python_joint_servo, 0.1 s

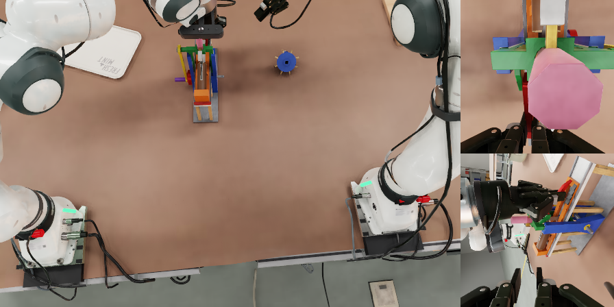R joints 28 23 -17 -101 64 86 -42, 484 -167 300, -47 77 -42, 23 -35 -91, 23. L joints -44 36 -3 -85 10 127 132, 526 -7 179, 15 -2 -99, 8 100 0, 8. Camera -210 -24 1088, 33 -2 -94, -9 -100 -1
right.servo_j([0.482, 0.409, -0.298, -1.770, 1.116, 1.503, -0.732])
right.gripper.move(0.023)
left.servo_j([-0.775, 0.630, -0.057, -1.475, 0.182, 2.221, 2.299])
left.gripper.move(0.008)

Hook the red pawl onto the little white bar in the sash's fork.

left.servo_j([-0.778, 0.634, -0.052, -1.481, 0.186, 2.229, 2.288])
left.gripper.move(0.000)
